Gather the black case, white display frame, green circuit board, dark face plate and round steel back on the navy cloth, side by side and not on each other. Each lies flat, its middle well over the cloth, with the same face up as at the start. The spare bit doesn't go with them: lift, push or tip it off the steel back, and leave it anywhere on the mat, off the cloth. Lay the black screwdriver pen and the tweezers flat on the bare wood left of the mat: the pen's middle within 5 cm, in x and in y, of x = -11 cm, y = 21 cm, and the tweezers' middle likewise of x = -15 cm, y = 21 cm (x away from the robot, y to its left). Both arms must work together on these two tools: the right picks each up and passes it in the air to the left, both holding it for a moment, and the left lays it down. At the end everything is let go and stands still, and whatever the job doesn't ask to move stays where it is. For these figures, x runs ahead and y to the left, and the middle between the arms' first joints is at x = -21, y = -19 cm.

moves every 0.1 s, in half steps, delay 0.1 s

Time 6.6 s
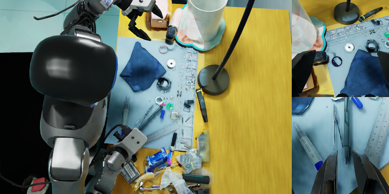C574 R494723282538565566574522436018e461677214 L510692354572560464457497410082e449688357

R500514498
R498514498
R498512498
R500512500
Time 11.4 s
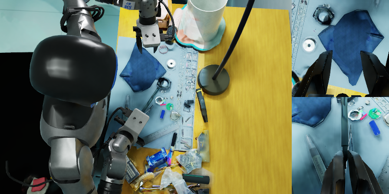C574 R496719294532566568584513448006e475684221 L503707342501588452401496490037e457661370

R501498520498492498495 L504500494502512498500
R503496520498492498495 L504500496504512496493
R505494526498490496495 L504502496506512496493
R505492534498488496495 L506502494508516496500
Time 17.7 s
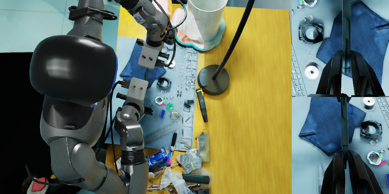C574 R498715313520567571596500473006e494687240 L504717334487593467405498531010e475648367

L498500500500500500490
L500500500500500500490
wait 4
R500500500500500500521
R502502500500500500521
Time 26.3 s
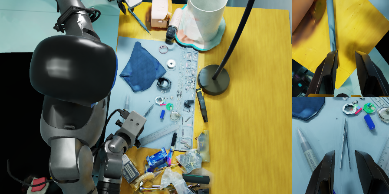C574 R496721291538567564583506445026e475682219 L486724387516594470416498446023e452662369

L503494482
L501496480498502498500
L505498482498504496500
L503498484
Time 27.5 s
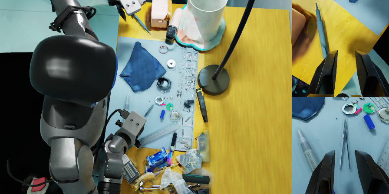C574 R497721291538566564583505445026e476682219 L486722381516594468412499452023e448658368

R498504498 L496500492500500500500
L498500492
L498500492500500500500
L498500492498500500500
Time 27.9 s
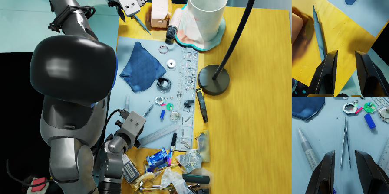C574 R496721291538567564583506445026e476681219 L486722379515594468411499454023e447657368

L498500492498500500500
L496500492498500500500
L496500492
L498500496
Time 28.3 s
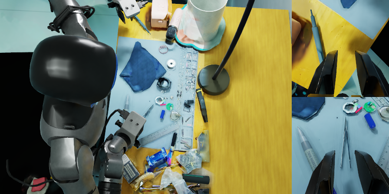C574 R496721291538567564583506444026e476681219 L486722378514594468411498455023e447657368

hold
hold
hold
R502508498
R502518498
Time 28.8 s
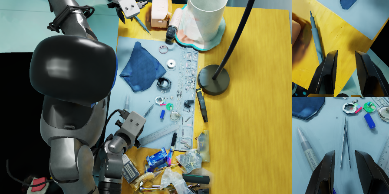C574 R496722290538567564583506444026e476681219 L486721378514594468411498455023e447657368

R502528498
R502532500
R502524502
R502518506
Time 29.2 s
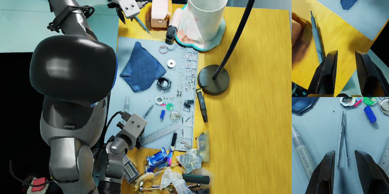C574 R497726290539567563583505444026e475682219 L486721378515593468411498455023e447657368

R500516508
R500516508
R500514506
R498506504
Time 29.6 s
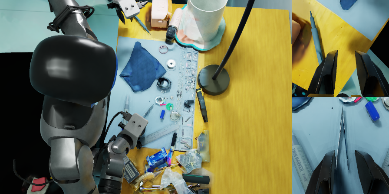C574 R498729291539567564583505444026e475683220 L486722377515593467411498454023e447657368

R496504502
R496506500500500502474
R498506498500500502474
R496504498500500502488 L502496494502506500500
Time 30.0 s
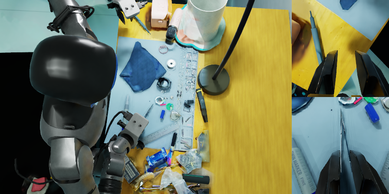C574 R498729291539566564582506444007e475684221 L485722377515593467411498454023e447657368

R496504498 L506492488502510500500
R496504498 L509486480502514500500
R496504498 L511482476502514498500
R496504498 L511480472502516498500
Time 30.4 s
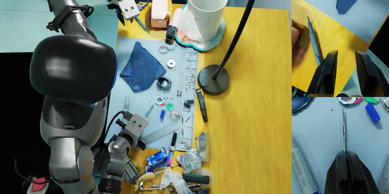C574 R498729291539566564582506444002e475684221 L486720375513593467409498458023e446655368

R496504498 L511484480502514498500
R498500498 L511486480502514498500
R498496498 L509484478502514500500
R498492498 L511482474502516500500
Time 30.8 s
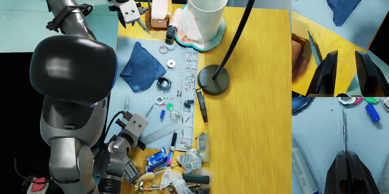C574 R498729291539566564582506444002e475684221 L487718371511593466406498465023e446654367

R498488498 L511482474502516498500
R502488500 L511484478502516498500
R504480506 L509484478502516498500
R506474508 L509484476502516500500
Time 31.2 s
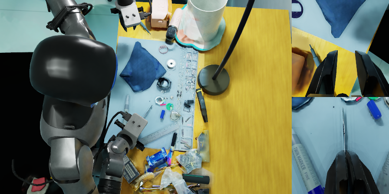C574 R497729290538568563583506444002e475683220 L488715366508593465404498474023e446652367

R506468512504498498499 L511482472502516498500
R506466512 L511482472502516498500
R506470510 L511484478502514498500
R505474518502496498499 L511488478502514500500
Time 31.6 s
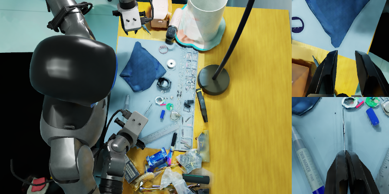C574 R497725291537568563583506445002e477683221 L489713361505593464402498482023e446651367

R507476526502494496499 L515490475502516500500
R505474532502492496499 L515490471502518498500
R505476532502492498499 L515490471500516498500
R505480526504492498499 L513490478500512498500
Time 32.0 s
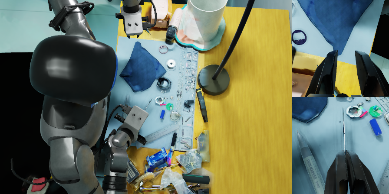C574 R498723295535568564585505448002e480684223 L491711357501593464400498491023e448651368

R505482528504492498499 L515494477502512498500
R507484530502492496499e533500523 L517496475502514498500
R507484536502492496499e537500529 L519496473500516498500
R503488534500492498499 L519496475500514498500
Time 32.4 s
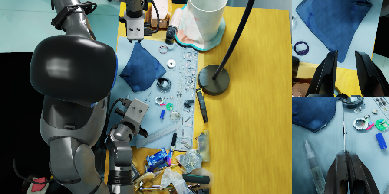C574 R498720300532567567588504453002e485685227 L493711353497593464400497499023e451650368

R503488534502492500499 L519496473500512496500
R505490522500494500499 L513498482500508496500
R509490522502494498499 L515498481500510498500
R509486530502494496499 L517498479500512498500
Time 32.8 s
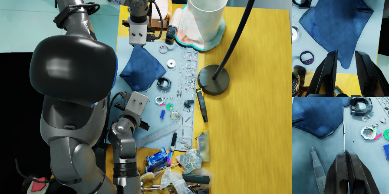C574 R497720304528568567591504458002e489685232 L495711349496593464400497505023e454650369

R509484536502492496499 L519498475500514498500
R509484534502492496499 L515498475500512498500
R511486530502494496499 L515498477500510498500
R511486528504494498499 L513500482500508498500
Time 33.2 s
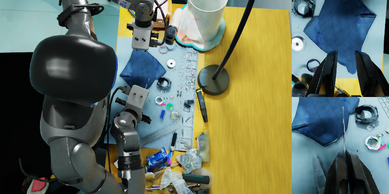C574 R498719309525568568593503463002e492685236 L498711345493593465401497513023e459650370

R511486526504496498499 L513500484500508498500
R511484524504496498499 L512498486500508498500
R509484524504496498499 L512498486500508498500
R509484522502496496499 L510498488500506498500
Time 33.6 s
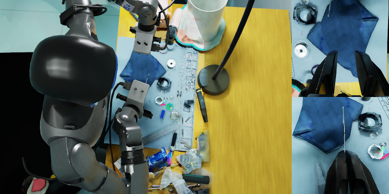C574 R498718312523568569594502466002e494685239 L499711342491593465402497517023e462650370

R509484522 L510498488
R509486520504498498499 L508498490500504498500
R511486518504498498499 L508498490500506498500
R511486518 L508498492500506498500
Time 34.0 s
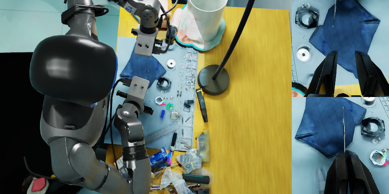C574 R498718315521569569595502469002e496685242 L500711341490593465402497520023e464649370

R509484518504498496499 L510496492
R509484516 L510496494
R511484516504498498499 L510496494500504496500
R509484516 L508498494
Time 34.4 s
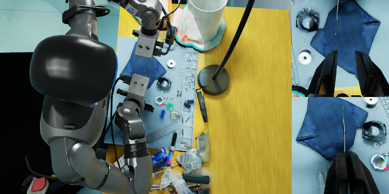C574 R498717316520569570596501471002e497685244 L501711339489593465402497522023e465649369

R511486516506498498499 L508498494
R509484518506498498499 L508498494500504498500
R511484518504498496499 L508498494
R511484518504498496499 L508496494500504498500
